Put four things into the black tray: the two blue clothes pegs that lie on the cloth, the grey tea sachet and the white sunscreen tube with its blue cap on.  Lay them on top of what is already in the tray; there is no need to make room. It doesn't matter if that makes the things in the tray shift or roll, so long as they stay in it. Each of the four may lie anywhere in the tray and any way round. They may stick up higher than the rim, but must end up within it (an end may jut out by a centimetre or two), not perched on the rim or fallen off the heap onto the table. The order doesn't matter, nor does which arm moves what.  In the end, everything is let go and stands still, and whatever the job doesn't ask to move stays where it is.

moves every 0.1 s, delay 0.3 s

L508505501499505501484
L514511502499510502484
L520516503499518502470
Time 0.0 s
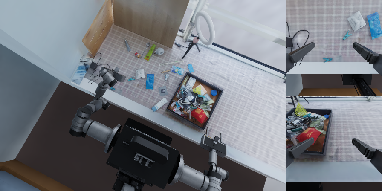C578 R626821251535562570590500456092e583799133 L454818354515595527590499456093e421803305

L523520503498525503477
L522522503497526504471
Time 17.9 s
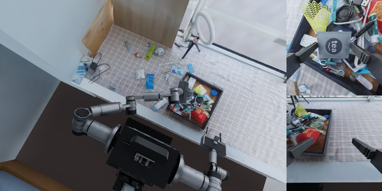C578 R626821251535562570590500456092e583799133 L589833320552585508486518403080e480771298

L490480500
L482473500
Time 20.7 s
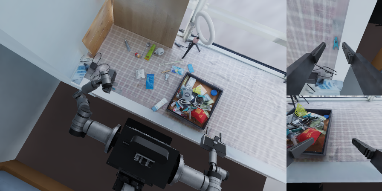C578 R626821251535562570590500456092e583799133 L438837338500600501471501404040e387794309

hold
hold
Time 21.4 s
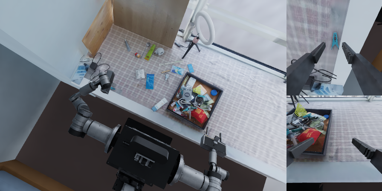C578 R626821251535562570590500456092e583799133 L435845338500600500471500404040e382795304

L500510500
L500505500500500500467
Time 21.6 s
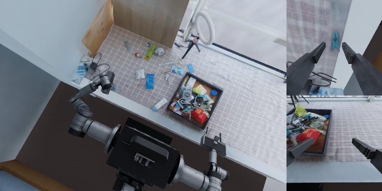C578 R626821251535562570590500456092e583799133 L435849338500600501472500404040e381796302

L500501499500500501467
L500500500500500500477
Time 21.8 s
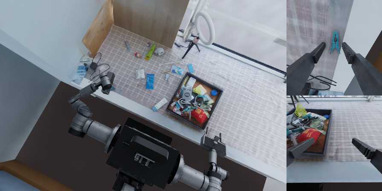C578 R626821251535562570590500456092e583799133 L434852338500600501472500404040e381797301

L500500500501500500489
L500501499500500500489
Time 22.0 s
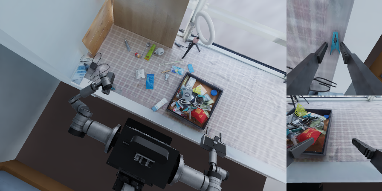C578 R626821251535562570590500456092e583799133 L434853338499600500472500404024e381797301

L500500500500500500489
hold
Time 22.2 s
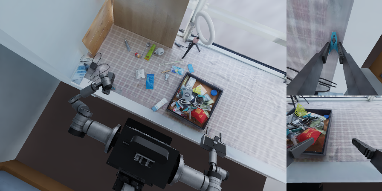C578 R626821251535562570590500456092e583799133 L435853338499600501472500404019e381797301

hold
hold
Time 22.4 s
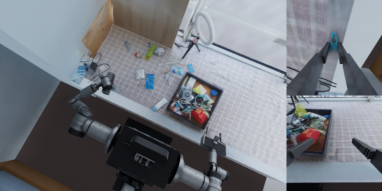C578 R626821251535562570590500456092e583799133 L435853338499600501472501404019e381797301

hold
L503489499
L506478498
L518466495500499499490
L530456492
L543465489500498497490
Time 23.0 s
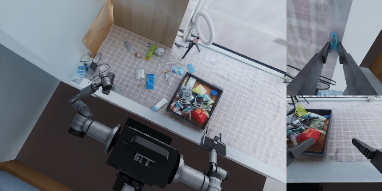C578 R626821251535562570590500456092e583799133 L435850338499600501472500404019e382797302

L552476488500496495490
L556487485499496495490
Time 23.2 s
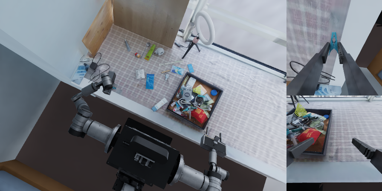C578 R626821251535562570590500456092e583799133 L439842336499600500474500404019e387797306

L556493485500496495490
L557495484500496495490
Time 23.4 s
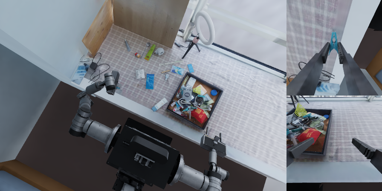C578 R626821251535562570590500456092e583799133 L449835333502600500476501403019e397797310

L558495483499496495490
L558495483499496495490
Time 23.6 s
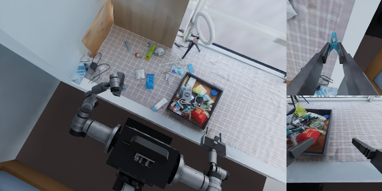C578 R626821251535562570590500456092e583799133 L461833330506600500479501402019e408799311

L558495483500495495490
L557495483500496495490
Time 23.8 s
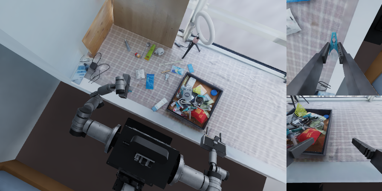C578 R626821251535562570590500456092e583799133 L473832326509600500482501402019e417800311

L558495483500496495490
L556495484499495495490
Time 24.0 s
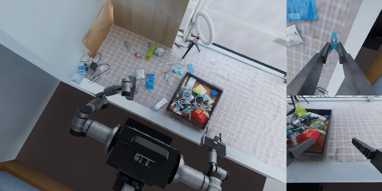C578 R626821251535562570590500456092e583799133 L486831322512599499486501401019e427800309

L556495484499496495490
L557496483500496495490
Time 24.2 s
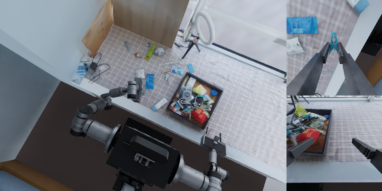C578 R626821251535562570590500456092e583799133 L498830319516599500490501401019e436799308

L557495483500496495490
L557495483499496495490
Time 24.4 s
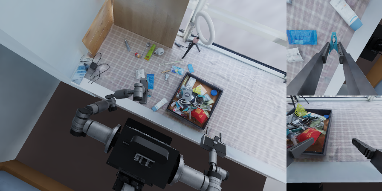C578 R626821251535562570590500456092e583799133 L510829315519598500493501400019e444798305

L557495483499495495490e537488479
L556494483500495495490e536486477
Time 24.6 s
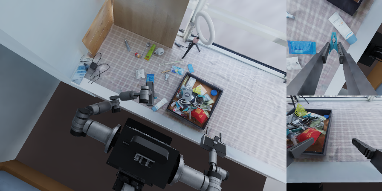C578 R626821251535562570590500456092e583799133 L522829311523597500497501400019e451796303

L558494483500496495490
L556500483499497496490
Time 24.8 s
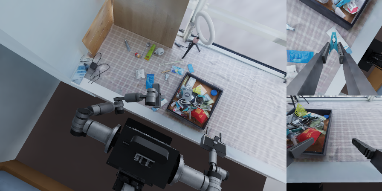C578 R626821251535562570590500456092e583799133 L532828309525597500499500400019e457794300

L556505483500497497490
L544514487
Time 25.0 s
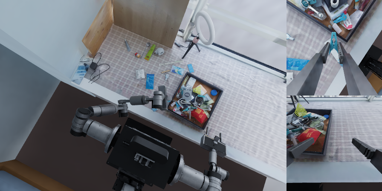C578 R626821251535562570590500456092e583799133 L544827305529596501504500400019e465791295

L531520490
L518520494
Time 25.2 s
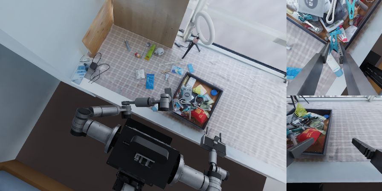C578 R626821251535562570590500456092e583799133 L559828301532595501507499400019e473786291

L509519498
L505514499
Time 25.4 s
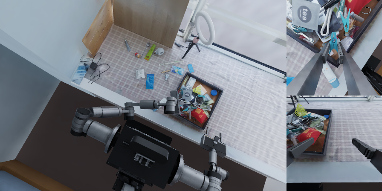C578 R626821251535562570590500456092e583799133 L568831298533594502507500400019e477782289

L502508499
L501504499
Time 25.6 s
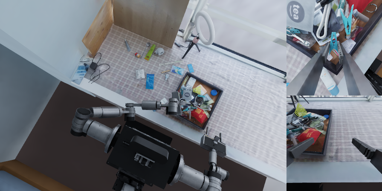C578 R626821251535562570590500456092e583799133 L570836297532595502508500400019e478781288

hold
hold
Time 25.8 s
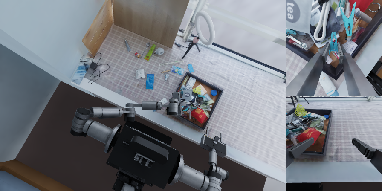C578 R626821251535562570590500456092e583799133 L571838297533594502508500400019e478781287

hold
L500501500
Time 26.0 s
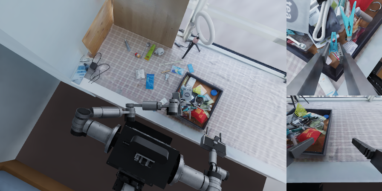C578 R626821251535562570590500456092e583799133 L572839297533594502508500400019e478781287

L500502500
L500500500
L500500500
hold
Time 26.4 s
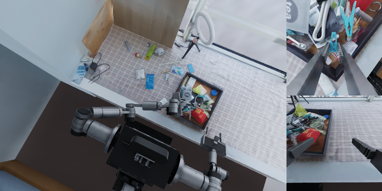C578 R626821251535562570590500456092e583799133 L572839297533594502508500400019e479781287

hold
L500500500500500500518
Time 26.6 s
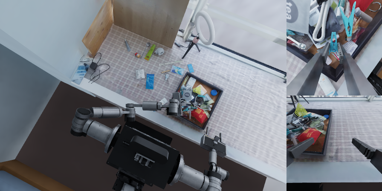C578 R626821251535562570590500456092e583799133 L572839297533594503508500400019e479781287

L500499500500500500518
L499494500500500500513
L498489500
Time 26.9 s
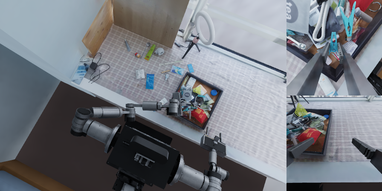C578 R626821251535562570590500456092e583799133 L572839297533594503508500400019e479781287

L495478500
L492468500500499500500
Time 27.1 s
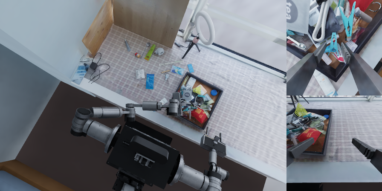C578 R626821251535562570590500456092e583799133 L572839297533594502508500400035e479781287

L472470503501488498511
L453476505502479496511
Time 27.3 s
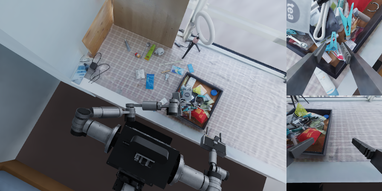C578 R626821251535562570590500456092e583799133 L571836297532595502507500400036e479781287

L442497506502476496518
L439513506501475496513
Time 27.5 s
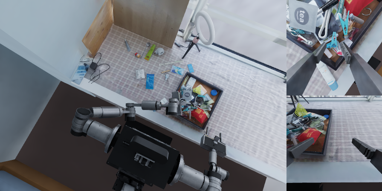C578 R626821251535562570590500456092e583799133 L568828297534594504512500401039e477782288

L445524505501476496510
L450535506502476496500
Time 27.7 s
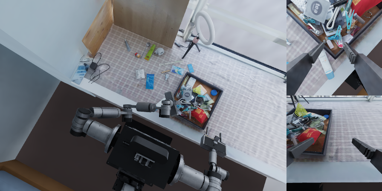C578 R626821251535562570590500456092e583799133 L560824298535593509524501403047e474787287

L466532503501485498500e466527463
L481528500500494500500e479517464
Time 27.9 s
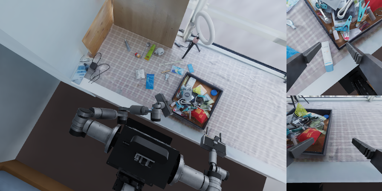C578 R626821251535562570590500456092e583799133 L545827300536591519547500411061e462799283

L493516497
L498504500
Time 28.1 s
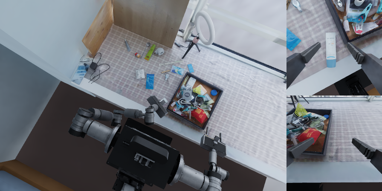C578 R626821251535562570590500456092e583799133 L535834301535590526560500420064e454806277

hold
hold
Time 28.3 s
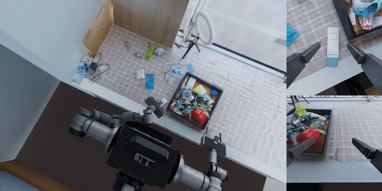C578 R626821251535562570590500456092e583799133 L533839301534590527562499422064e450809271

L499511501
L497522502500501500500
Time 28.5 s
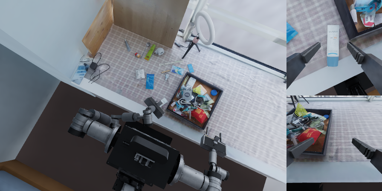C578 R626821251535562570590500456092e583799133 L532840301534590527563499422064e449809271

L496525501e487507482
L498523500e491505476
L499517499
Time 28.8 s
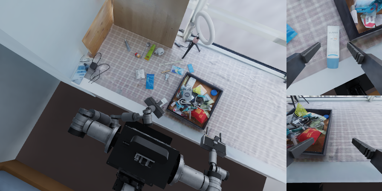C578 R626821251535562570590500456092e583799133 L532842302535590527562499422064e448810270

L499511500
L500505500500500500460e499501488
